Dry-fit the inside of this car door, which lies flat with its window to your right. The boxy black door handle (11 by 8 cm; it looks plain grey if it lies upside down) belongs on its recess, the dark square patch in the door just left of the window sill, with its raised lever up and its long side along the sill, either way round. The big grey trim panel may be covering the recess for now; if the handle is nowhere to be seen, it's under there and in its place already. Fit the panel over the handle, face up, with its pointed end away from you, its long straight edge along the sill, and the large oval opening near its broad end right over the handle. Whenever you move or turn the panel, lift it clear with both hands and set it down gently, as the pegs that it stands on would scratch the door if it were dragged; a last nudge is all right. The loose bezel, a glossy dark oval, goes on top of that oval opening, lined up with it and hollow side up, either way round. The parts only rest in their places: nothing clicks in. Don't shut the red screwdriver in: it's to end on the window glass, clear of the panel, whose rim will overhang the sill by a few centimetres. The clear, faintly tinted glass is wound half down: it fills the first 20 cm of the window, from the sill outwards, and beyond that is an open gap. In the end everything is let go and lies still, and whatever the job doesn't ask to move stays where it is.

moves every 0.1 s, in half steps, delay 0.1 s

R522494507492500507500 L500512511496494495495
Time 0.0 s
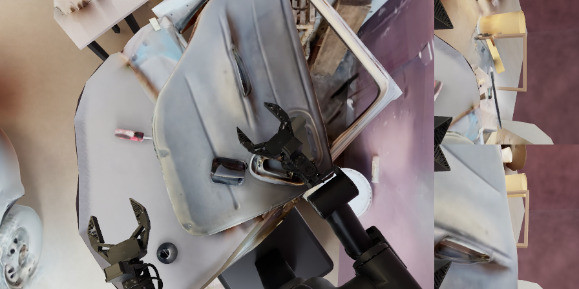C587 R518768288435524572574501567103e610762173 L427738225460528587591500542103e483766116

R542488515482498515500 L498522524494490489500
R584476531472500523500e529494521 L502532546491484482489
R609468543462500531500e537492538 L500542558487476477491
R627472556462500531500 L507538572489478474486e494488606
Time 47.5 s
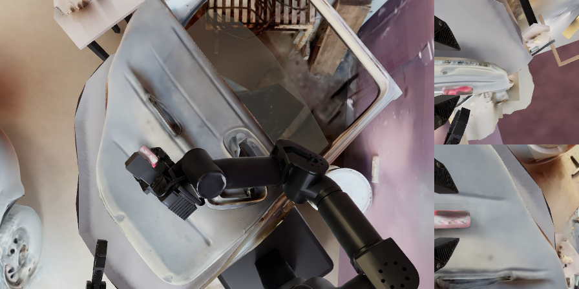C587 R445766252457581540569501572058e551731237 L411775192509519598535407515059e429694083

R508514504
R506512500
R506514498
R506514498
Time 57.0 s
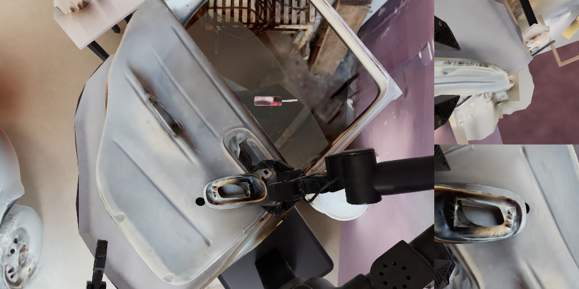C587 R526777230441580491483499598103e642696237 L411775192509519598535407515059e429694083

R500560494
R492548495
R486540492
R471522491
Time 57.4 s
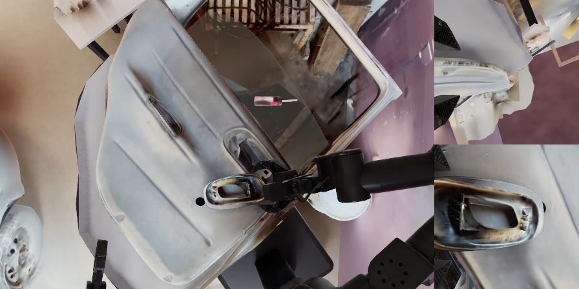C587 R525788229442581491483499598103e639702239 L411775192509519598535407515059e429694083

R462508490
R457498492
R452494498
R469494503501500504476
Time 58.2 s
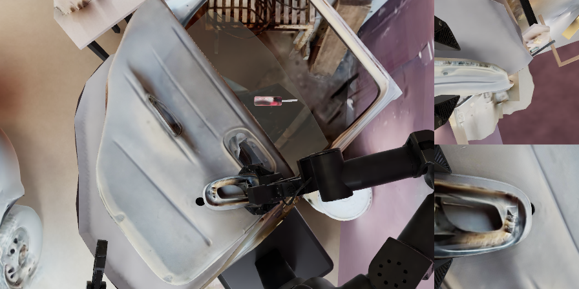C587 R515790227442581490482499598100e630709244 L411775192509519598535407515059e429694083

R499498503500500500481
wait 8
R499474503
R499448504500502500490
R501450519503518501490
R505468532503532503490
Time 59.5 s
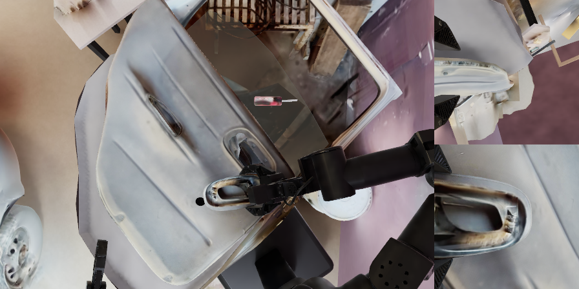C587 R516784227442581491486501599100e631707245 L411775192509519598535407515059e429694083

R513488536498542501490
R516498537497548499490
R516502539497548499490
R518504538496548499490
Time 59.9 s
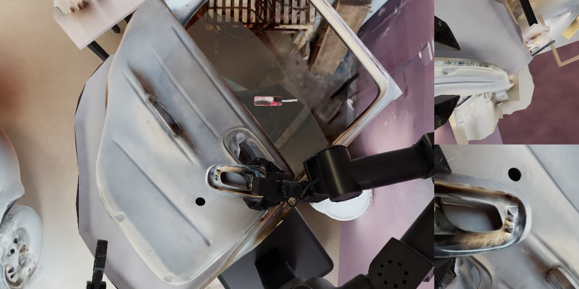C587 R518781235442581509517501599100e633706243 L411775192509519598535407515059e429694083

R518504538496550499490
R519506536497550499490
R520508531496548499490
R518508525494546500490
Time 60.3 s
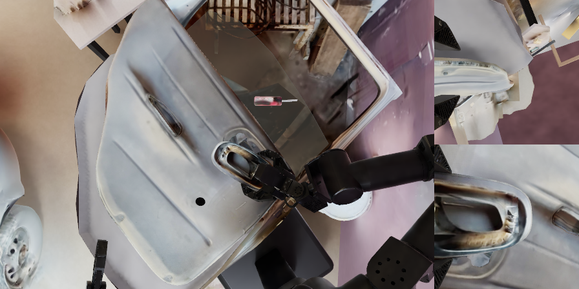C587 R521781245449581529552502585100e634707242 L411775192509519598535407515059e429694083

R518508525495544498490
R516510522495540498490
R509522512496524499490e494532494
R506534500497510499490e497530491
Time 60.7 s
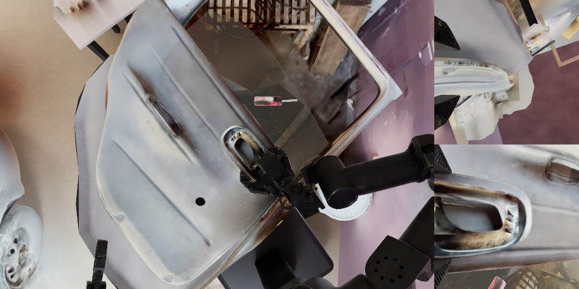C587 R524782252459582541575504566100e633711242 L411775192509519598535407515059e429694083

R505524496
R503510497
hold
hold
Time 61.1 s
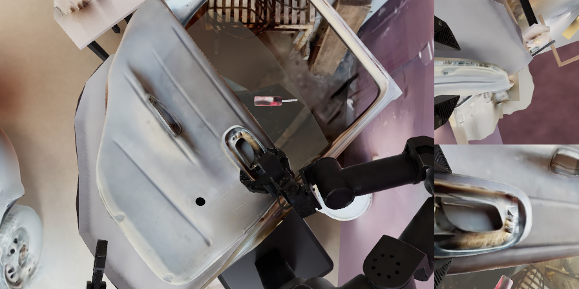C587 R524785252461582541577504564100e632714241 L411775192509519598535407515059e429694083

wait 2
R503514497
R507528495498500501490
R508532493
R509526495
R503518497
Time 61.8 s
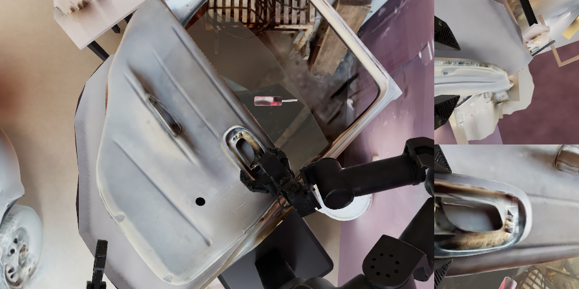C587 R525789252461582541577505564100e633715240 L411775192509519598535407515059e429694083

R502516495
R501510496498498501514
R501506496498498501505
R503504497
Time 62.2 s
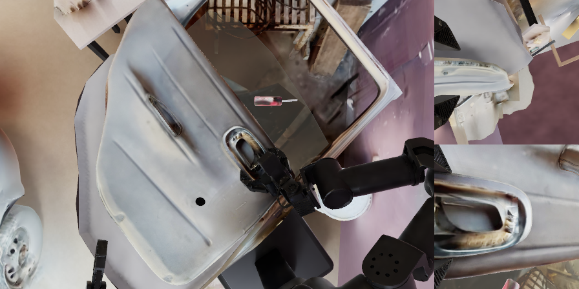C587 R525791252460582541576505564101e633716240 L411775192509519598535407515059e429694083

R503504497
R503504497
R503504497
R503504497
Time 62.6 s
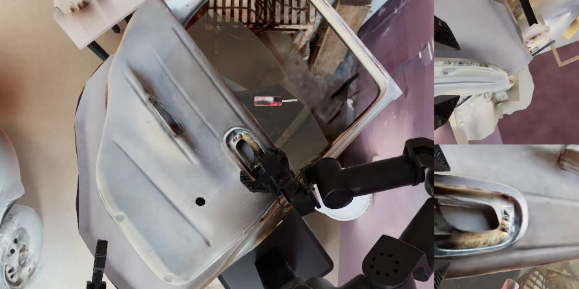C587 R525791252460582541576505564103e633716240 L411775192509519598535407515059e429694083

R503504497
R501502497
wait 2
R506478494
R512456487
R514422486
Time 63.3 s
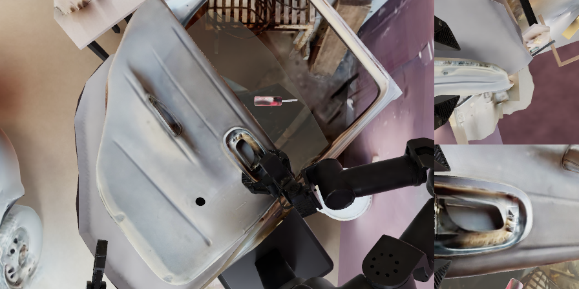C587 R526789250461583539576506564103e634714240 L411775192509519598535407515059e429694083

R515404484
R511412490
R509430495
R504460499
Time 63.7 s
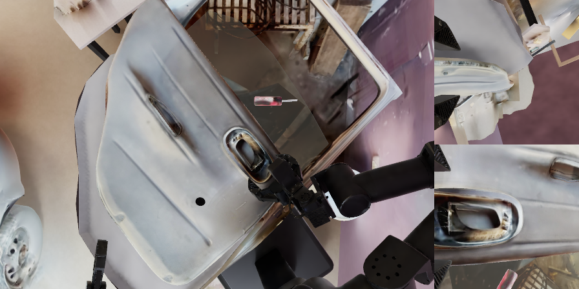C587 R530775246461583539576506564103e638706239 L411775192509519598535407515059e429694083

R498482505
R497494503
R497494503
R497494503
R497494503
R497494503
R497494503
R499496503
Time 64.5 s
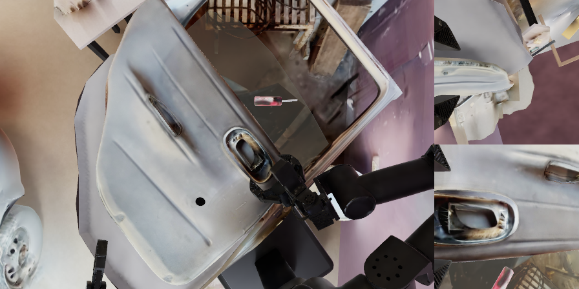C587 R530771246460583540576505565103e639704239 L411775192509519598535407515059e429694083

hold
hold
hold
hold
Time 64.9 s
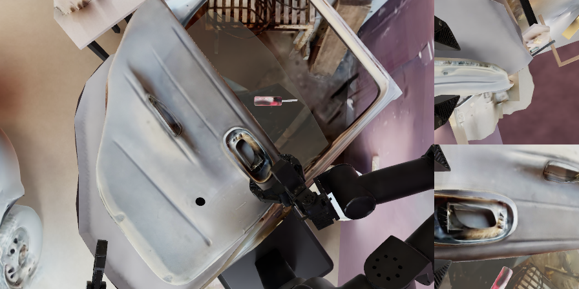C587 R530771246460582540576505564103e639704239 L411775192509519598535407515059e429694083

hold
hold
hold
hold
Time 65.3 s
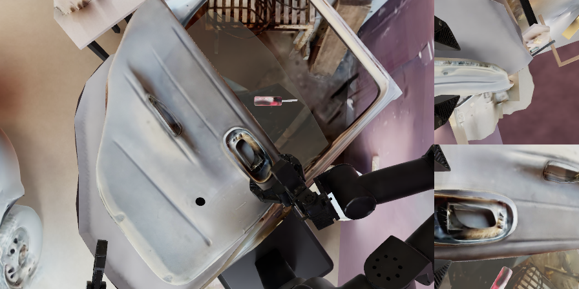C587 R530771246460582540576505565103e639704239 L411775192509519598535407515059e429694083

hold
hold
hold
hold
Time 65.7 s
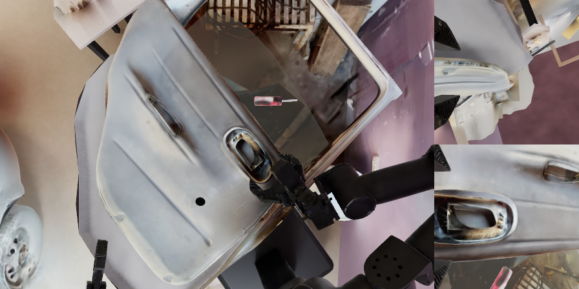C587 R530771246460582540576505565103e639704239 L411775192509519598535407515059e429694083

done
